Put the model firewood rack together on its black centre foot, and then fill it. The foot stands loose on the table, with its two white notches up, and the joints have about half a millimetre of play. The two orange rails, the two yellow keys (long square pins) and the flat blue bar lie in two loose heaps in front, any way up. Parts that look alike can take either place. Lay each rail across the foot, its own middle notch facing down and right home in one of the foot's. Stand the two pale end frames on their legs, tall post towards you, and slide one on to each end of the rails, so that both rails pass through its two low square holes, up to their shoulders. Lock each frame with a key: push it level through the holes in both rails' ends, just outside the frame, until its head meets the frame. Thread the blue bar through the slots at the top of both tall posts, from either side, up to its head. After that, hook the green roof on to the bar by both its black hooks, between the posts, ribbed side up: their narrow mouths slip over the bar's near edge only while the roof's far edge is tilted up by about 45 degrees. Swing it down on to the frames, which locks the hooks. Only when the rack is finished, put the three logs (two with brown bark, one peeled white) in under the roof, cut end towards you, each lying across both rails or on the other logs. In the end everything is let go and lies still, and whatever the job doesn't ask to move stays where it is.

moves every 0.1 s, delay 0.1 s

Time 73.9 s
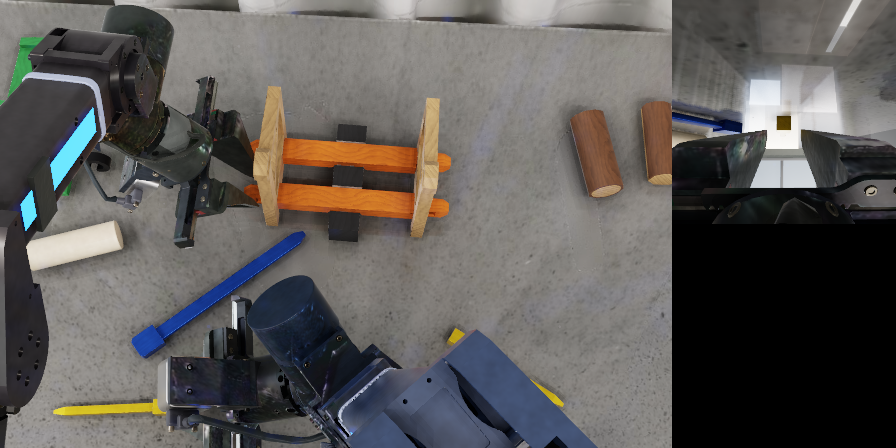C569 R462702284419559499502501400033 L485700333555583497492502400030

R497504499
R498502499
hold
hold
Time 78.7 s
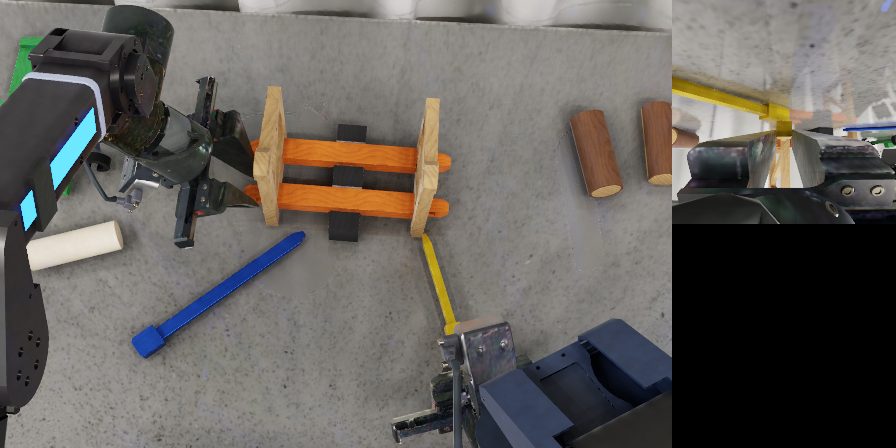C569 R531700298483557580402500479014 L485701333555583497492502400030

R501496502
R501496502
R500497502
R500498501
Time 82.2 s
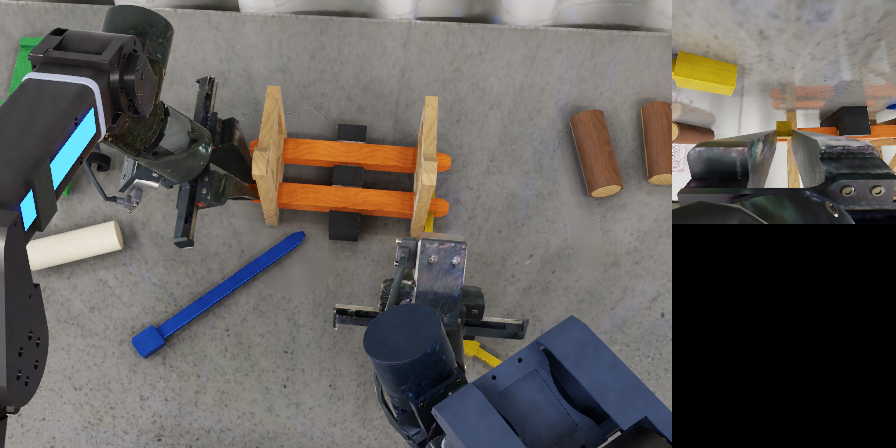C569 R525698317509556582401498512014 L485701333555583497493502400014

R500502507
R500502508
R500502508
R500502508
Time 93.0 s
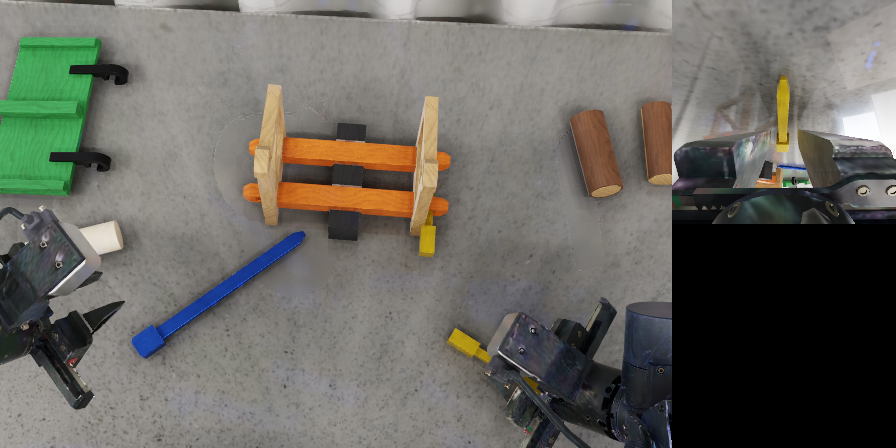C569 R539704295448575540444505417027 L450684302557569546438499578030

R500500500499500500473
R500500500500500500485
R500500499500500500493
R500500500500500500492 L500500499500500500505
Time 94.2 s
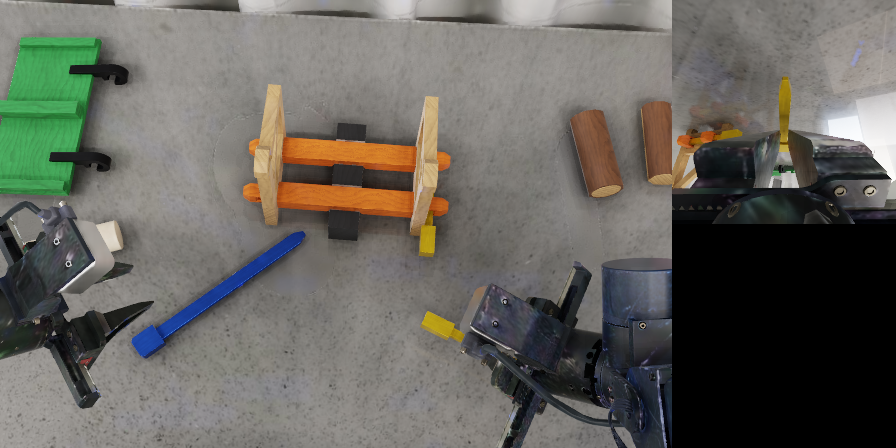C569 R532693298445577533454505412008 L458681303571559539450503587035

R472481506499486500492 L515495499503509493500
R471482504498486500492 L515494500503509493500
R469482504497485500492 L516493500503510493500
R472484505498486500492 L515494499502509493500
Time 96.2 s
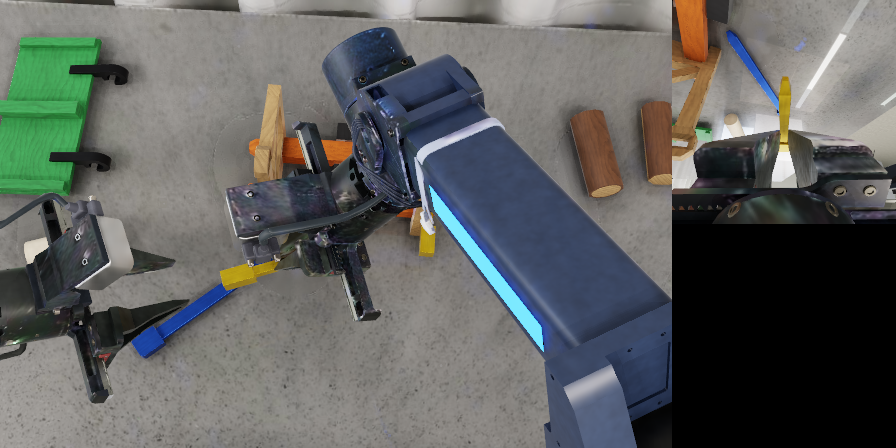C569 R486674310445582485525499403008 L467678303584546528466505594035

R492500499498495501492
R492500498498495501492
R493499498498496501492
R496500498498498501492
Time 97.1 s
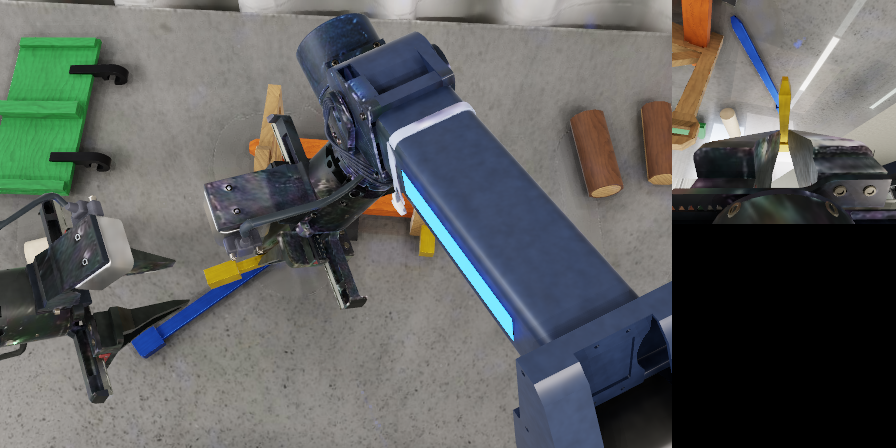C569 R483674311447583481530498405008 L467678303584546528466505594035

R499500498
hold
hold
hold
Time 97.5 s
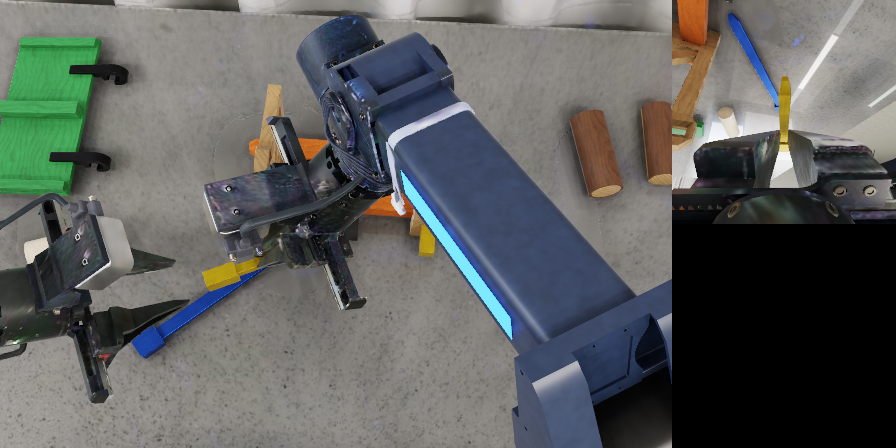C569 R482674310446582480531497405008 L467678303584546528466505594035

hold
L505503502
L511506505501501500500
L508505505
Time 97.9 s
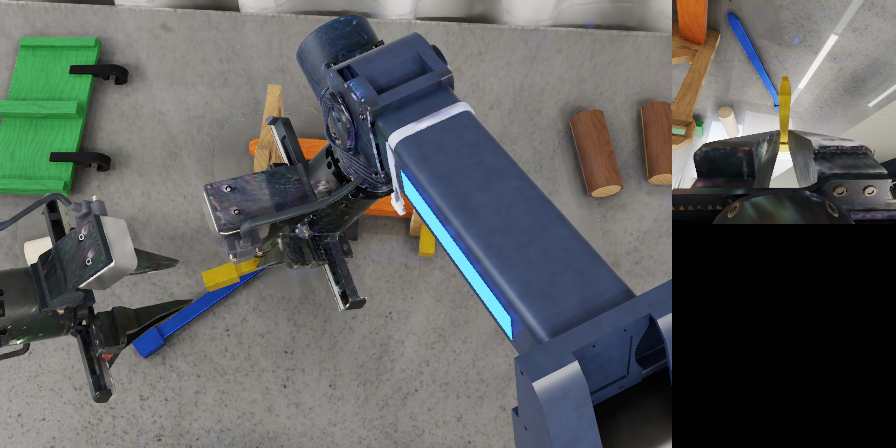C569 R482674310446582480531497405008 L469679303584546527467505594035

L507505505
L507505505
L507506505
L503505503
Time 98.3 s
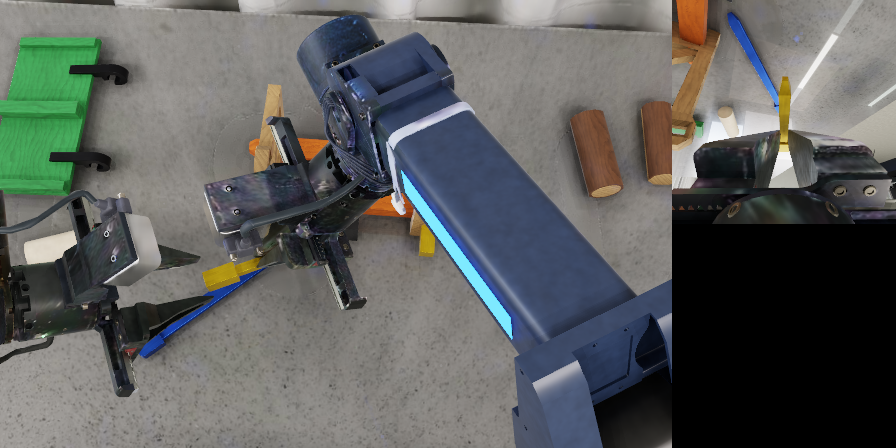C569 R482674310446582480531497405008 L473680304585545527468504595035

L503506503
L504506503
L505506502
L505506503
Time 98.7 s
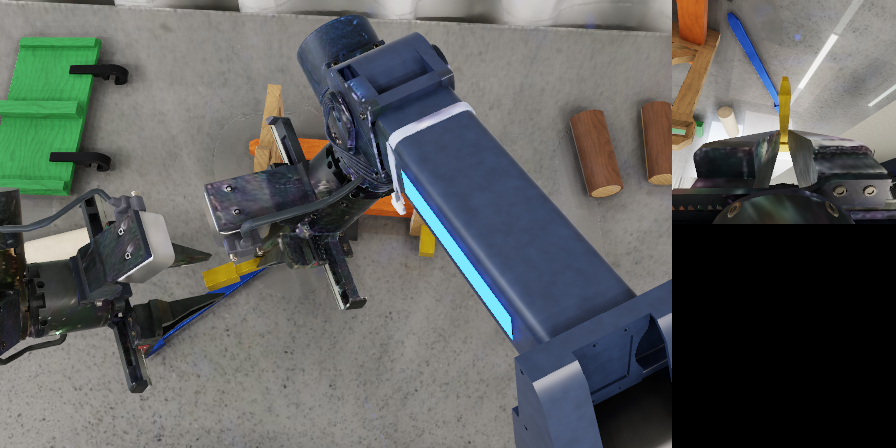C569 R482674310446582480531497405008 L475682305585545527468504595035

L503505502
L500504501
L498503501
L498503500
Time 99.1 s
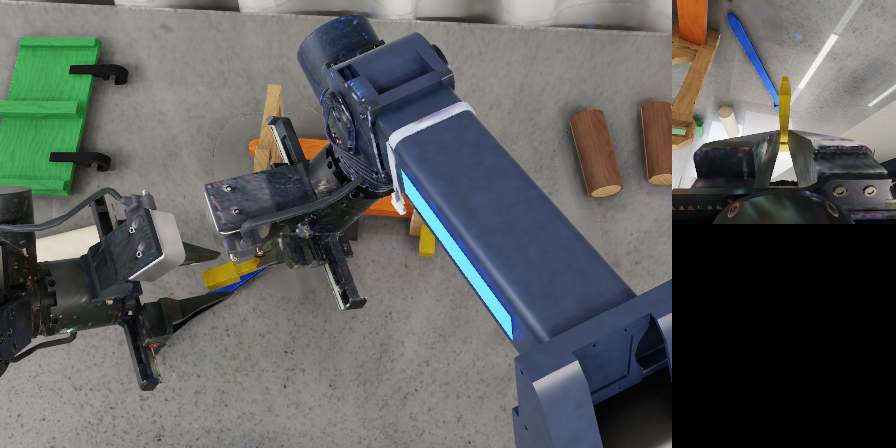C569 R482674310446582480531497405008 L476682306585545527468504595035

L498502500
L498502500
L499501501
hold
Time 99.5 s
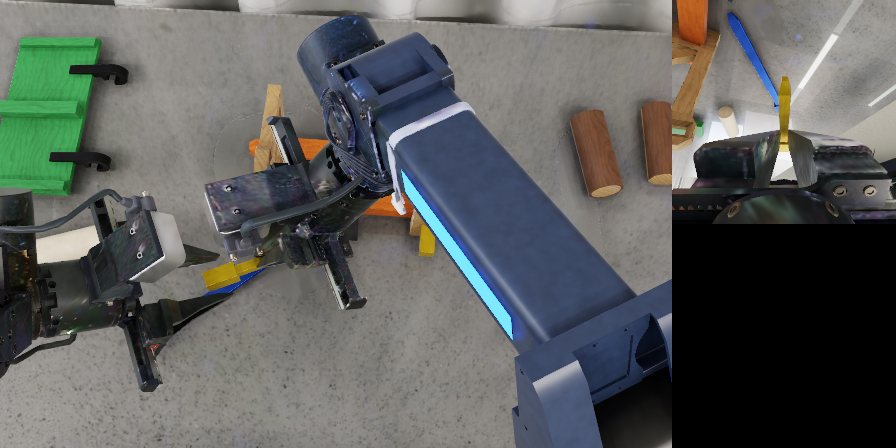C569 R482674310446582480531497405008 L476683306585546527467504594035

hold
hold
hold
L500500500500500499466
L500500500500500499466
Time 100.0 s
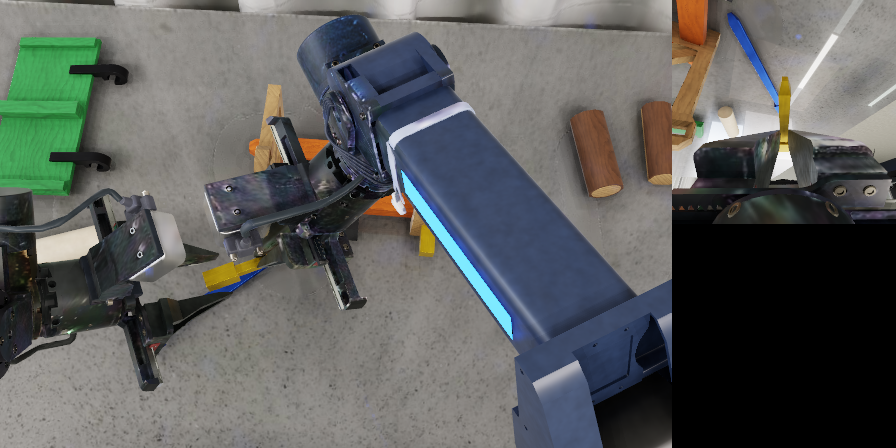C569 R482674310446582480531497405008 L476683306584546528467504594028

L500500500500500499480
L499500501500500500487
L499500500500500500487
L499500500500500500487
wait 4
R500500500500500500519
R500500500499500500519
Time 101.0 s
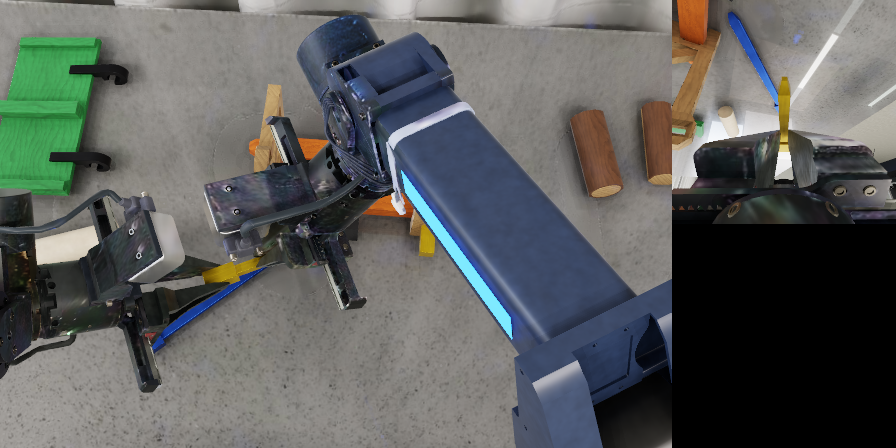C569 R482674310446582480531497405009 L476683306585546527467504594014

R500501500500500499514
L502499500
R500501502 L502499500
R500500502 L502500499
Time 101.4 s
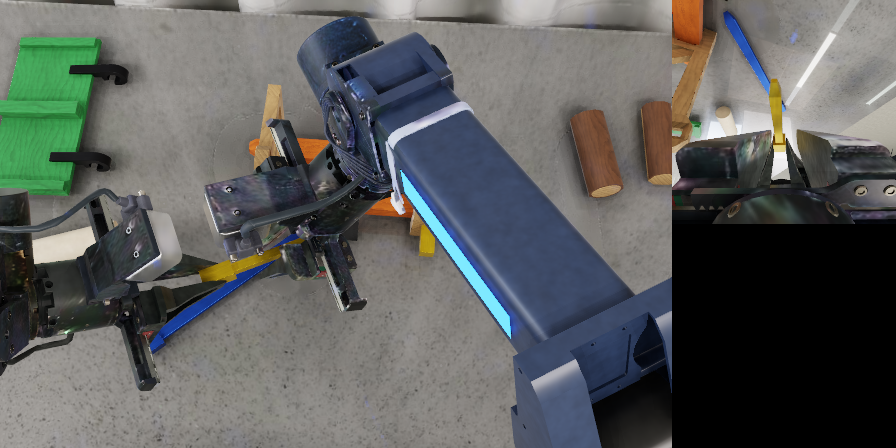C569 R482674310446581479531496405025 L475683306584546528467504594014

L502500499
R505492504
R510484505
R516479506
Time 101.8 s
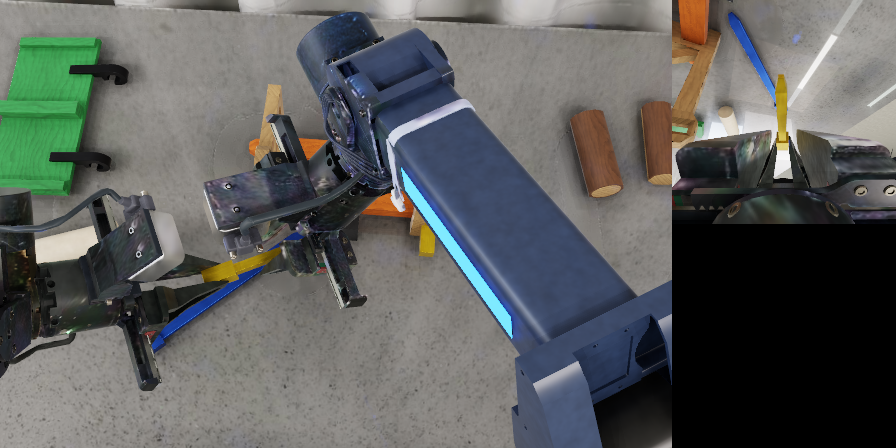C569 R483673311446582480531497405025 L475683306584546528467504594014

R518476506
R512483503
R505493499
R501499497
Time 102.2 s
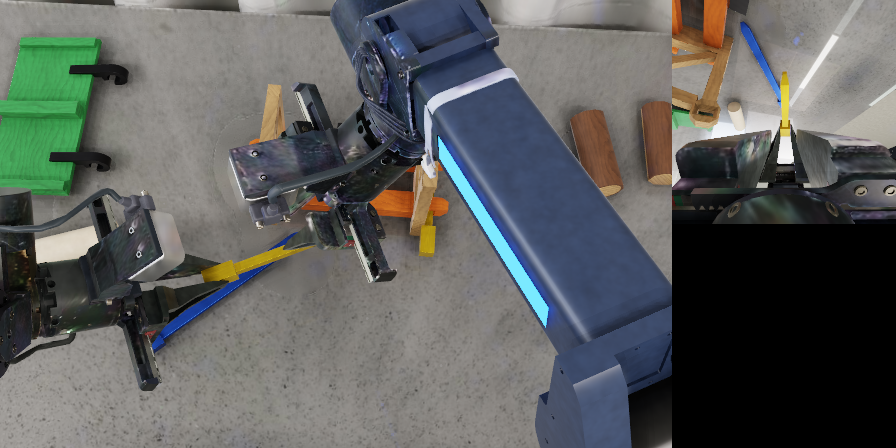C569 R488666313446582480530497405025 L476683306584546528467504594014

hold
hold
hold
R515497498500502501505 L498499498500495500490
R529494497500505503505 L496498497500490500490
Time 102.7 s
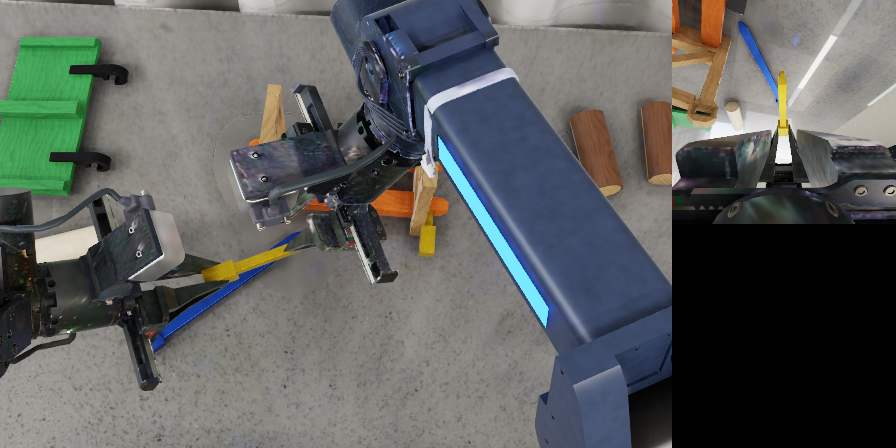C569 R488666312447582479531496405026 L476683305584546528466504594014

R527492502501506503500 L496497500500490501490
R526493504502506504500 L495497502501489502490
R529496500502506505500 L495500500501487502490
R530496499502506505500 L495501500501486502490
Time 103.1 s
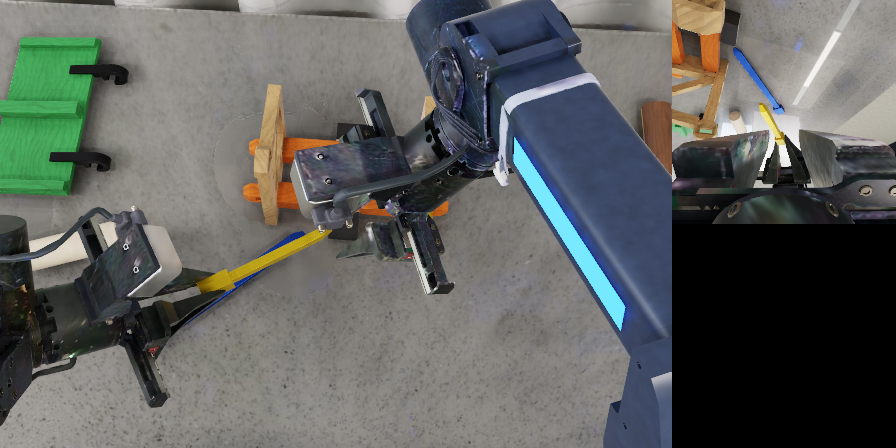C569 R500665311444581483523496403029 L475683303580546537455506589014

R535498505502508505500 L495501500501486502490
R534502505502509505500 L494501500501485502490
R531503504502508505500 L494502500501485502490
R528507511503509505500 L494503500502484502490
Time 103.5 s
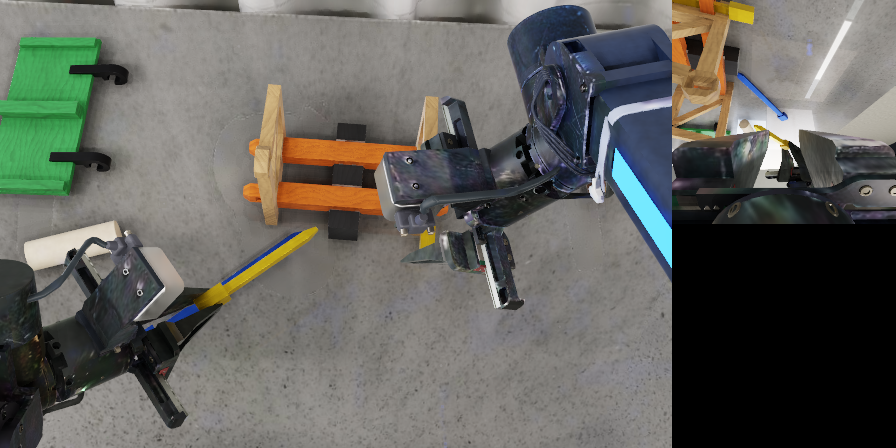C569 R514665312439579490513497401029 L473685301573548549442506581014

R525512516503510506500 L495504500502484502490
R522513516502509505500 L495504501502485502490
R513517522501509505500 L495506502502485502490
R505521527500509505500 L495509501502484502490
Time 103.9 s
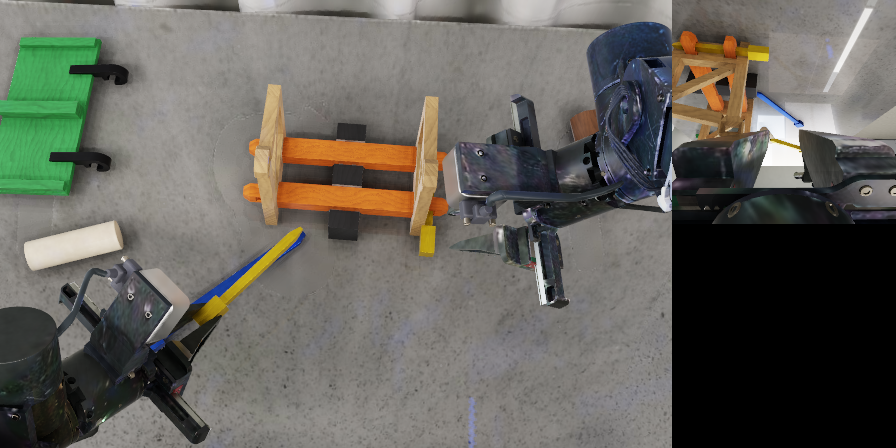C569 R525670317435576499501500400029 L473688298563550560429505570014

R502520526501508505500 L495508502502485502490
R497519525501507504500 L496510504502482502490
R491519526501507504500 L496514506502480502490
R491513517500504503500 L496509505502485501490
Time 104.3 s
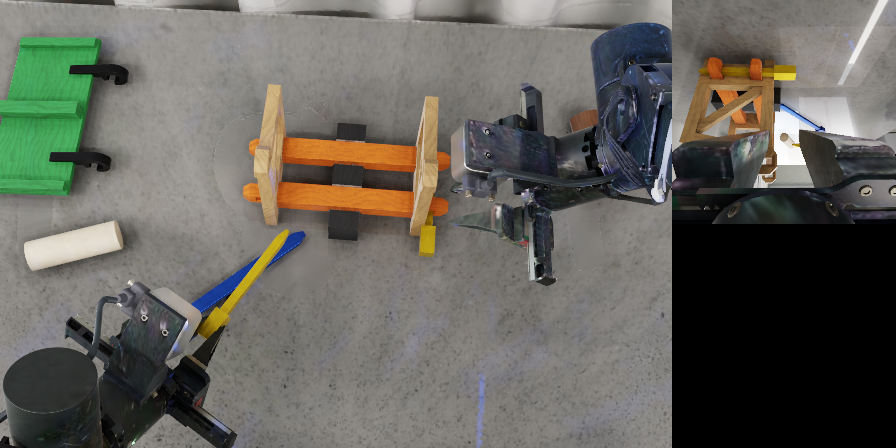C569 R525678326432573506492501400029 L473694297550552569418503557014

R492510508500502502500 L495509509503484501490
R492509505 L497513511503483501490
R493509504 L497512509502485501490
R494507502 L496506511503488500490
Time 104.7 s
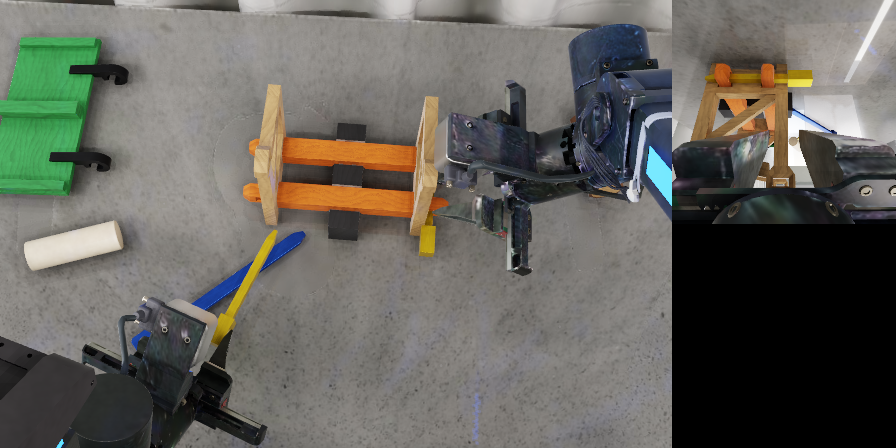C569 R523683329432573508490501400029 L473701298537554576410502543014

R496504502 L496505512503489501490
R497505502 L497506510502491501490
R497505501 L497505508502492501490
R497504500 L496504507502493501490
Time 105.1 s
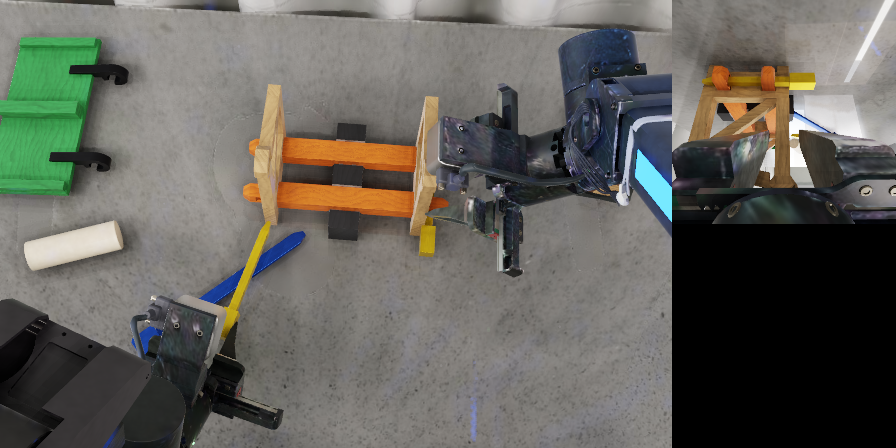C569 R522685329432573508490501401029 L474704300530553579406502534014

R497503501 L496503507502493501490
R497504500 L496503508502493501490
R497504501 L497503507502493501490
R497503501 L496502505502494501490
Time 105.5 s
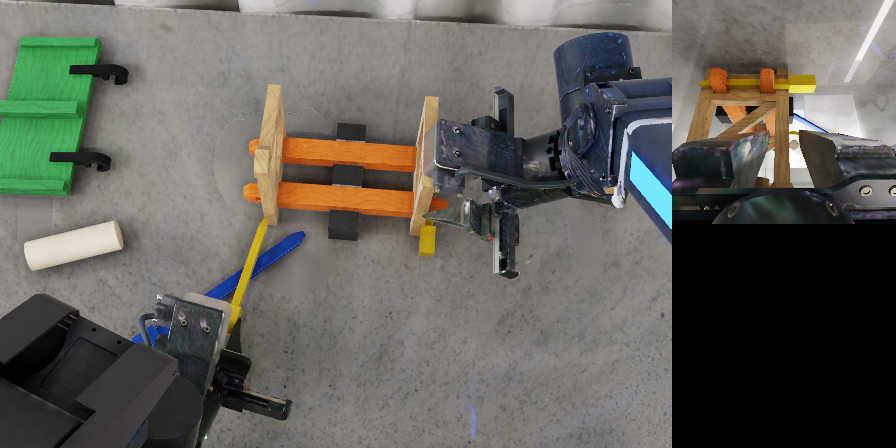C569 R521686329432573508490501401029 L474707302526553581404502529014

R498502501 L495499504502496501490
L495497504502496501490
L495496504502497501490
L495496503502497501490
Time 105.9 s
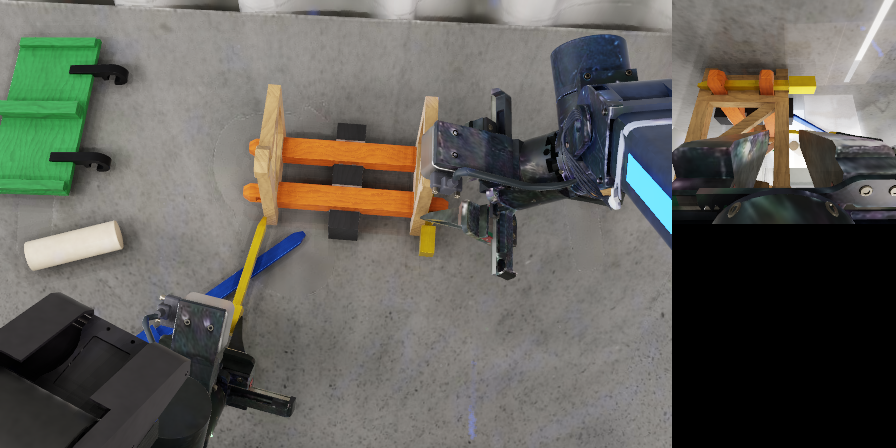C569 R521687329432573508490501401029 L474708302524553581404502527014

L495497503502497501490
L496497503502498501490
L497498502
L499499501
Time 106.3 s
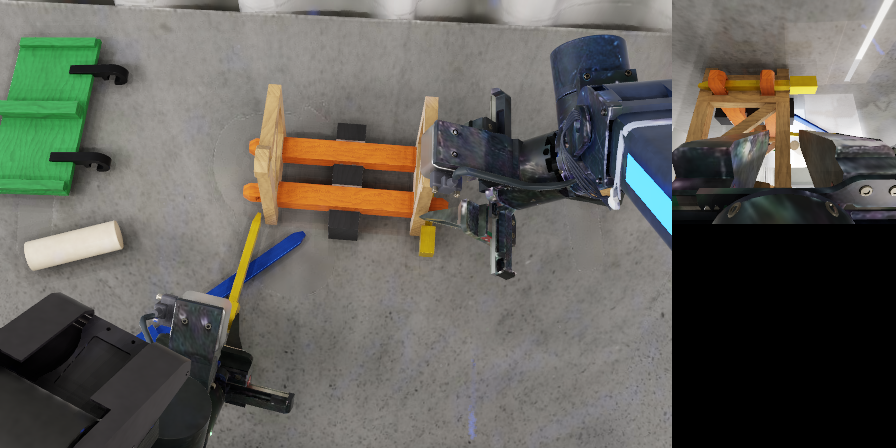C569 R520687329431572508490501401029 L474707303522552582403501525014

hold
hold
hold
hold
R500500500500500500470
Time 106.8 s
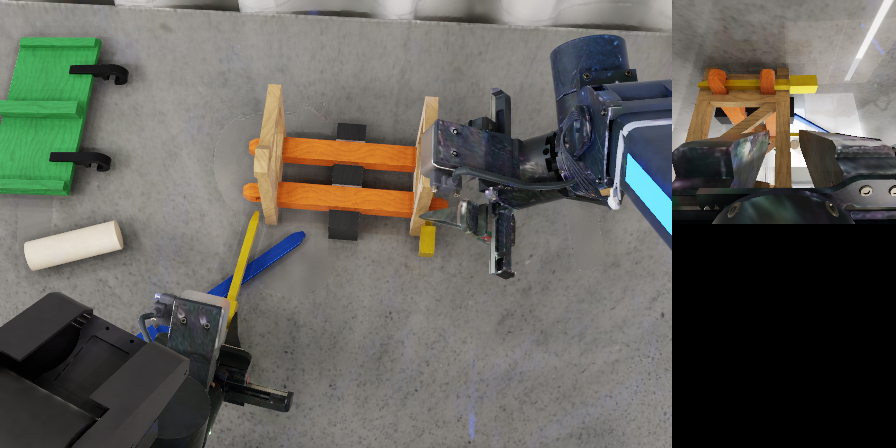C569 R520687330431572508490501401029 L473707303521552583403500525014

R500500500500501500470
R500500500500501500483
R500500499500500500486
R500500499500500499486
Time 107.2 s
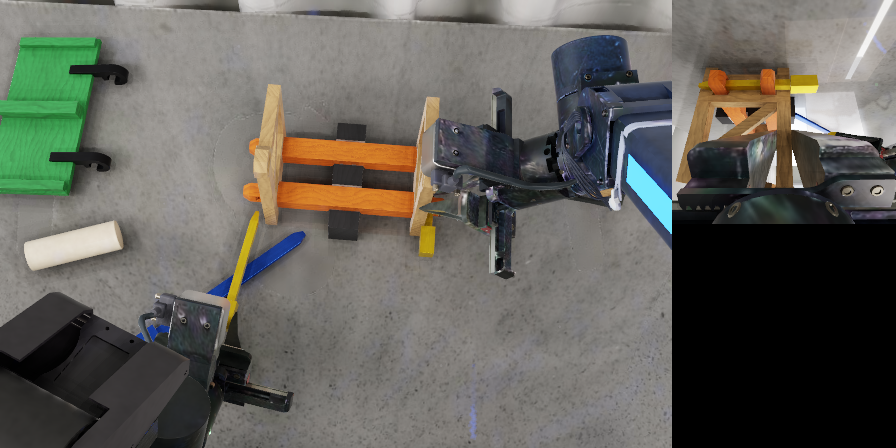C569 R520687330431572508489501401014 L473707303521552583403500525014

R500500499500500499486
L504500501500496500490
L509500502500492500490
L510501503500490499490
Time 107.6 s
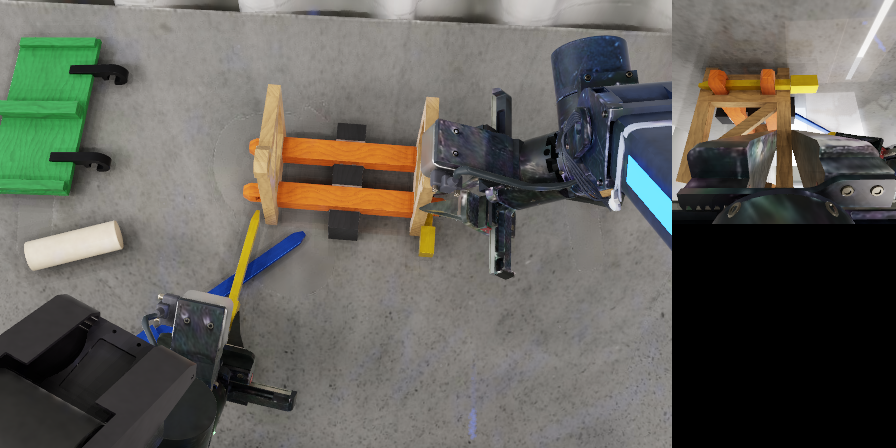C569 R520687330431572508489501401014 L474707303519552583403500523014

L507502504499490499490
L505501506499493499490
L503501508499496500490
L502501511
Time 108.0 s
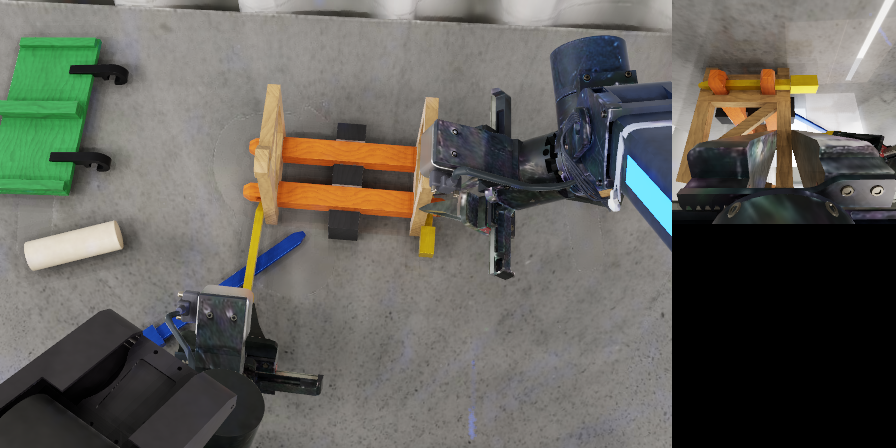C569 R520687330431572508489501401014 L477707305511551585401500513014

L502501512
L502501515499499499490
L502501516
L502501517
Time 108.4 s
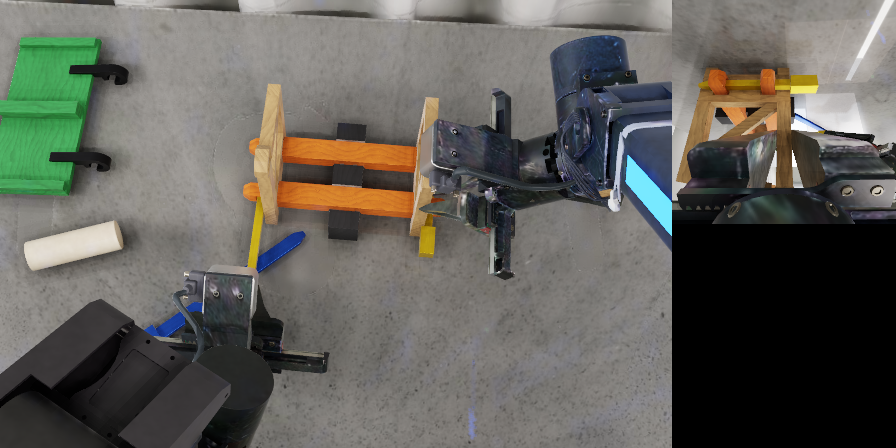C569 R520687330431572508489501401014 L478707310510551585401500511014

L502501517499499500490
L501501517
L501501516
L501501516
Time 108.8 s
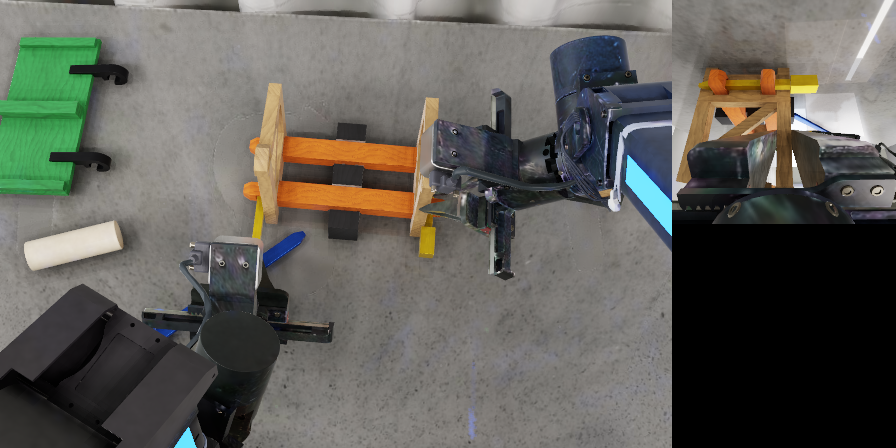C569 R520687329431572508489501401014 L479707316509552585401500510014

L501502515
L500502510
L500502508
L500501508
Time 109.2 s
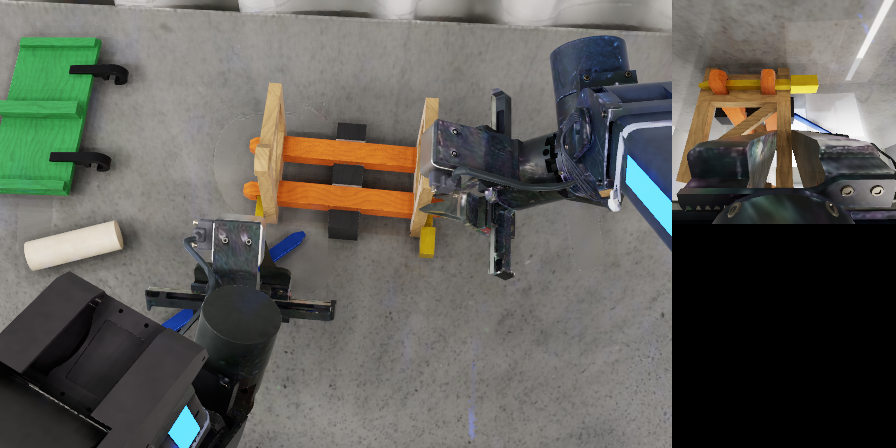C569 R520687329431572508489501401014 L479707321509552585401500510014

L500501509
L501501509
L501501509
L501501509
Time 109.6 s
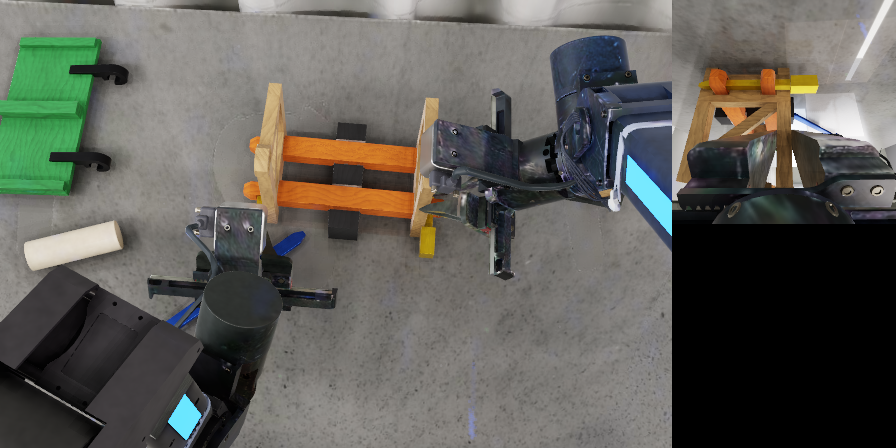C569 R520687329431572508489501401014 L480707324509552585401500510014

L500501507
L500502504
L500501503
L500501502
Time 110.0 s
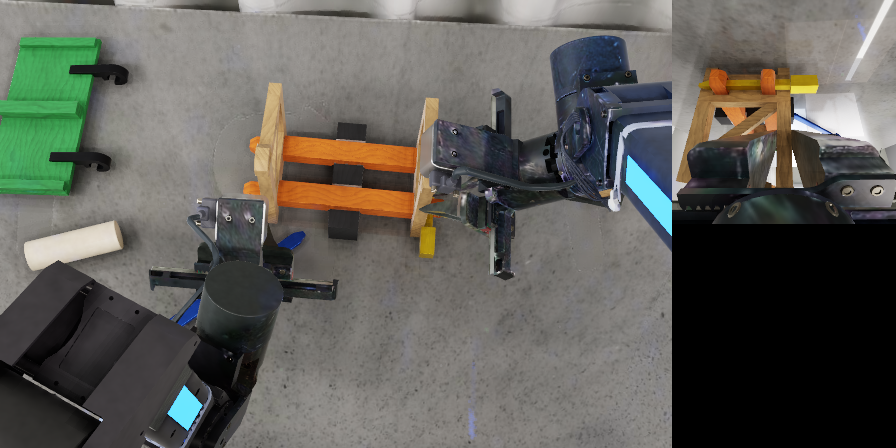C569 R520687329431572508489501401014 L480707325509552585401500510014

L500501502
hold
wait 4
L500501500500500500516
L500501500500500500516
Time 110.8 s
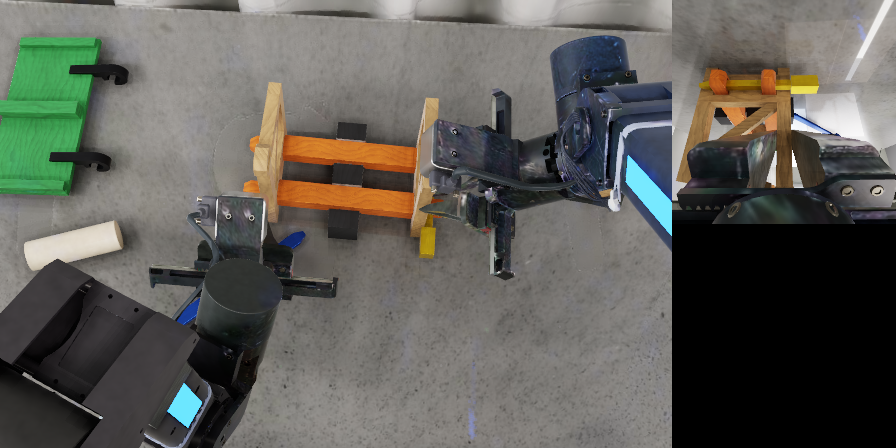C569 R520687329431572508489501401014 L480707326509552585401500510015

L500500500500500500513
L499502498
L499502498
L500502498
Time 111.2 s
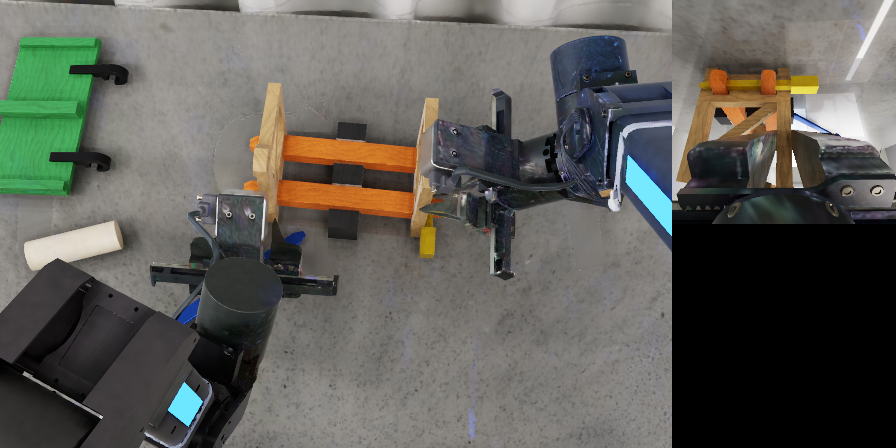C569 R520687329431572508489501401014 L480707326509552585401501510028

L500501498
L496493494
L492485490
L484482494
L479485498
L479490499
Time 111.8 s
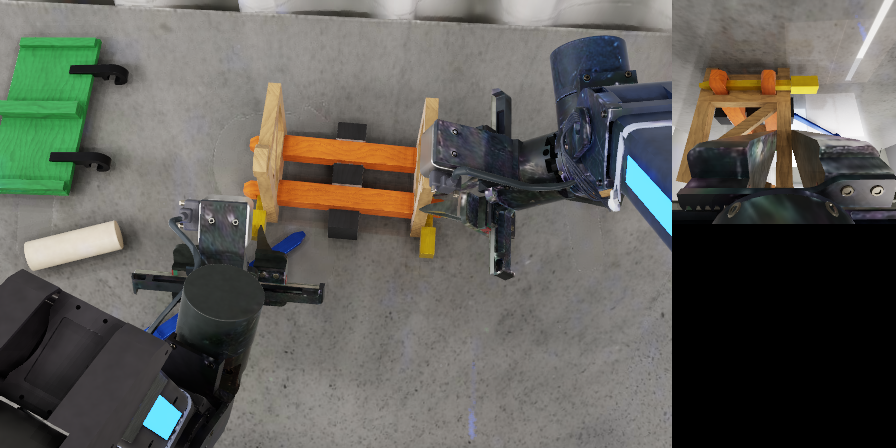C569 R520687329431572508489501401014 L475703323509553585400500510028

L485491500
L489492501
L490493502
L492493502
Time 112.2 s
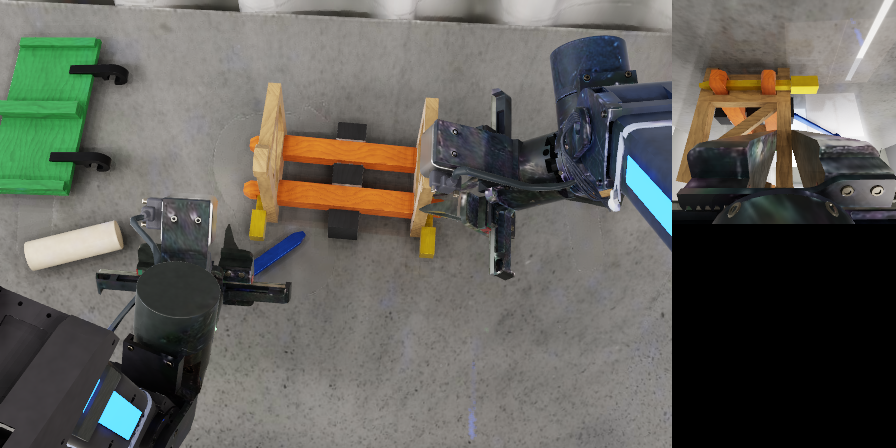C569 R520687329431572508489501401014 L469701323508553584400500510028

L493494501
L494494501
L494494501
L494494501
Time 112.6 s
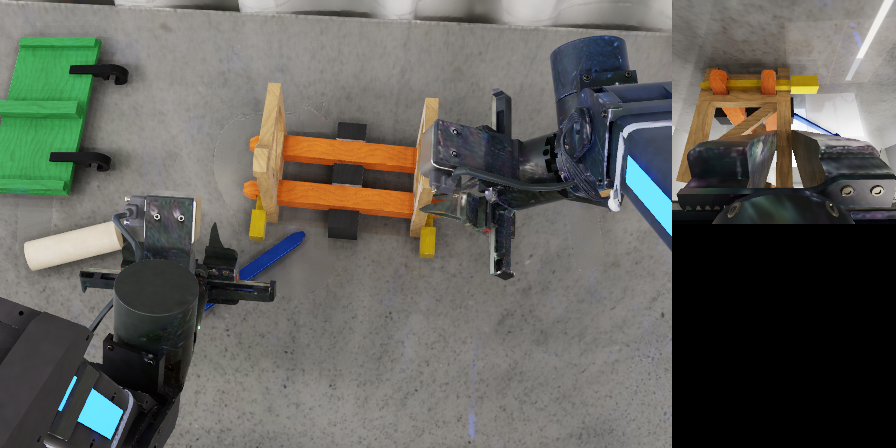C569 R520687329431572508489501401014 L466700323509553584400500510028

L496495501
L499496502
L501497502
L501496502
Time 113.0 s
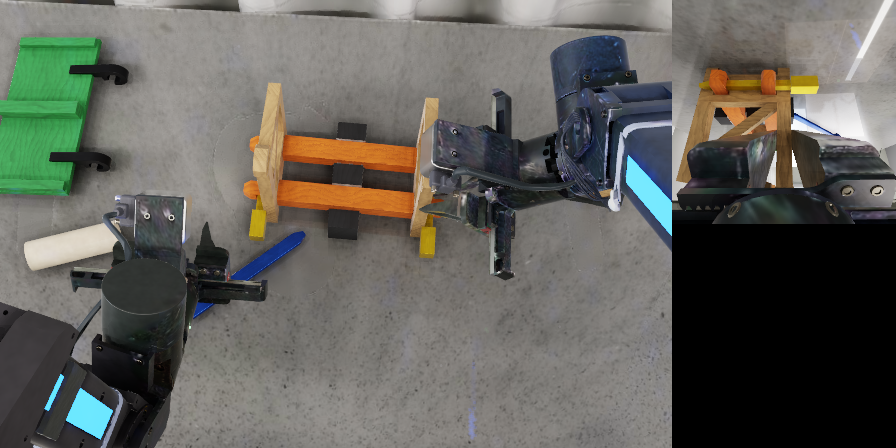C569 R520687329431572508489501401014 L464699323508553584400500510028

L501496502
L501497502
L501497501
L500498501
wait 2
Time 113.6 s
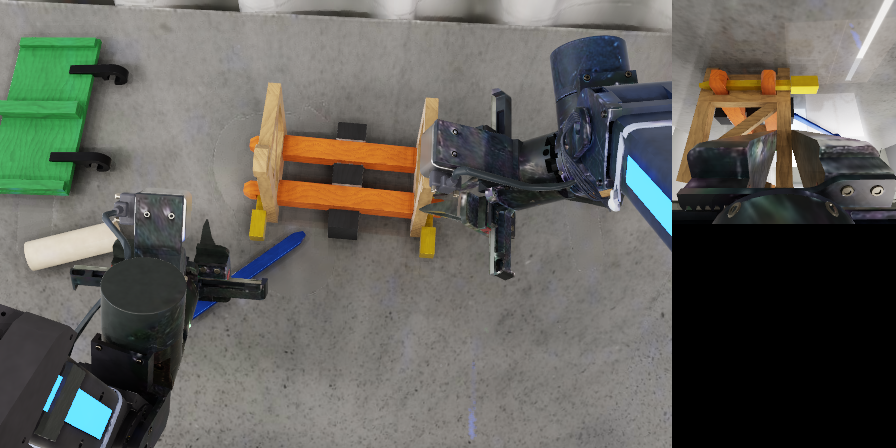C569 R520687329431572508489501401014 L464699323509552585401500510028

hold
L498501495496504503514
L496503491492508505514
L494506486487511507508
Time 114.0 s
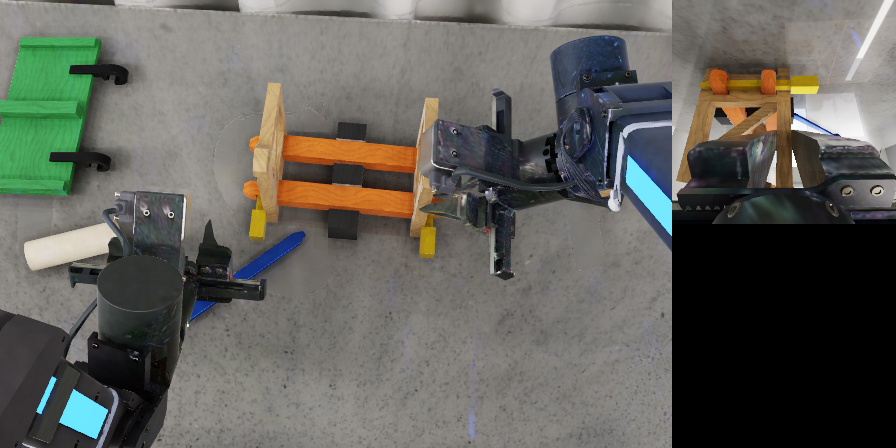C569 R520687329431572508489501401014 L464698323510554584401499513037

L494509482484513508500
L494509480483514509500
L495509480483514509500
L495508480483514509500
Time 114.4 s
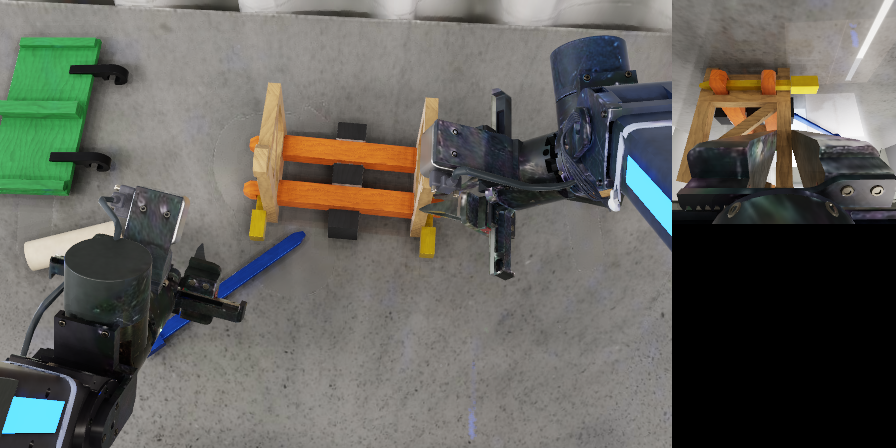C569 R520687329431572508489501401014 L461699317516569571404493528042

L494508480483515509500
L494508480483515509500
L494508480483515508500
L494507479483514508500
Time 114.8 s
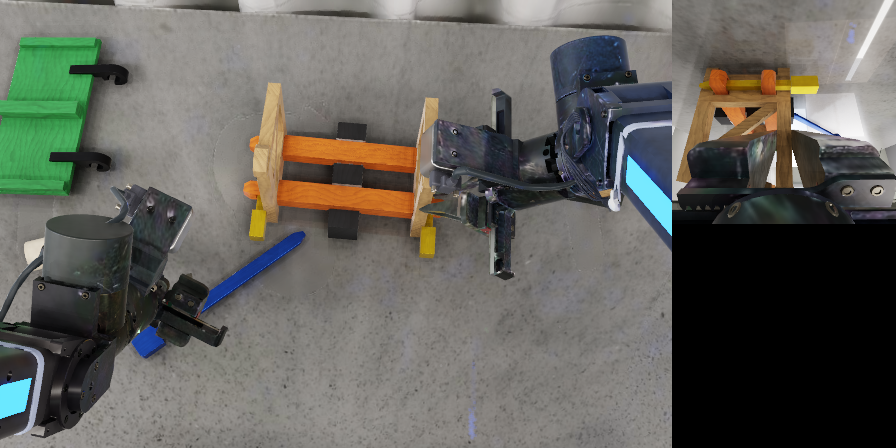C569 R520687329431572508489501401014 L458700310518583553412490546042

L494506479483514508500
L494506479483515508500
L494505479483515508500
L496505484489509505500
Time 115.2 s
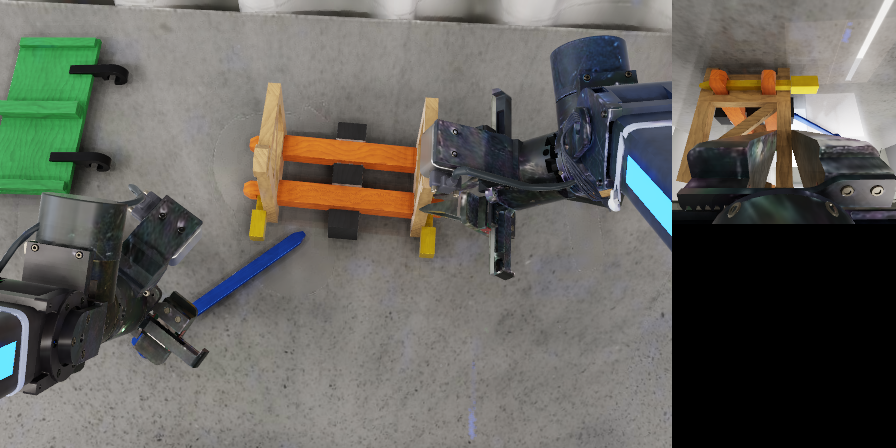C569 R520687329431572508489501401014 L454701304517593533422491562042

L496505484489508505500
L495505486489508505500
L495504486489509505500
L496504488492506503500
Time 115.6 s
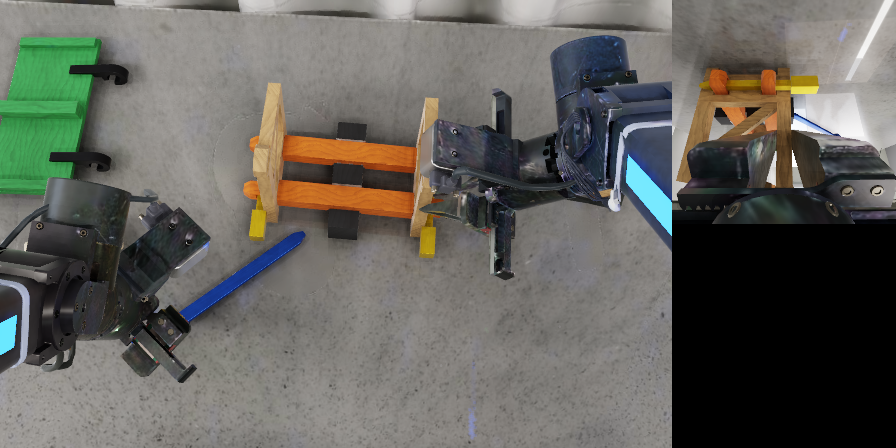C569 R520687329431572508489501401014 L453702300514597520430495571042

L497503489493505503500
L497503490492505504500
L496503489491506504500
L496503487491507504500
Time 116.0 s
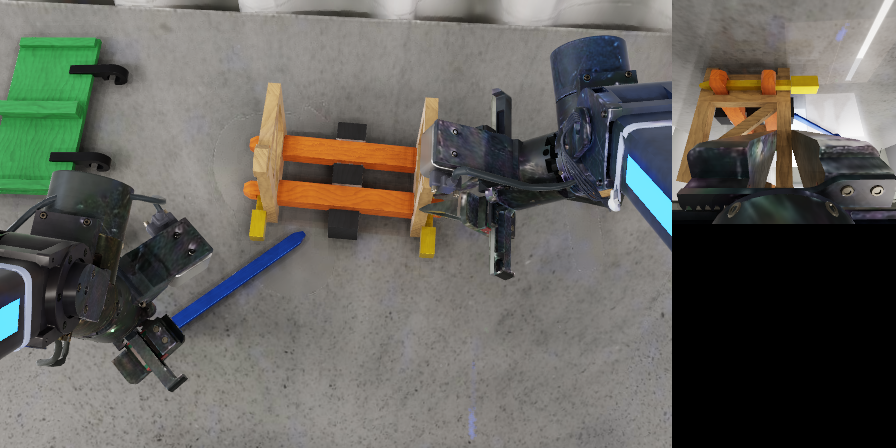C569 R520687329431572508489501401014 L451702298510599512435498576042

L498503489493505503500
L499502493495503502500
L501501495497501501500
L501501496
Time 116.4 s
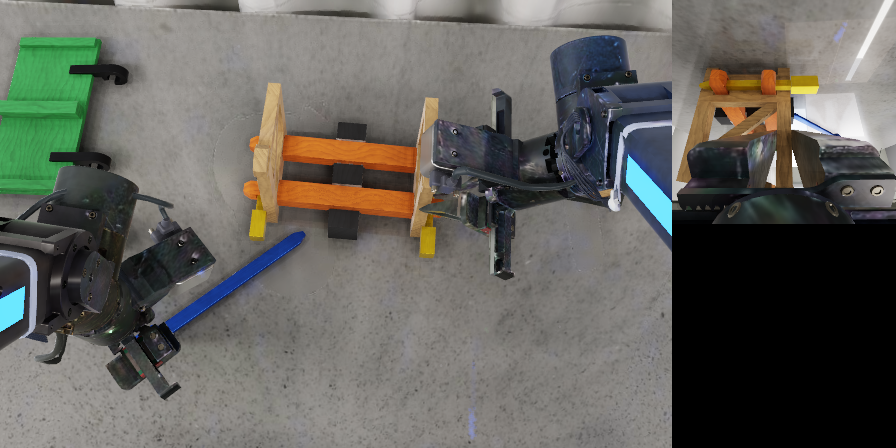C569 R520687329431572508489501401014 L450702296508600506439500579042

L501501496
L501501496
L500501497
hold
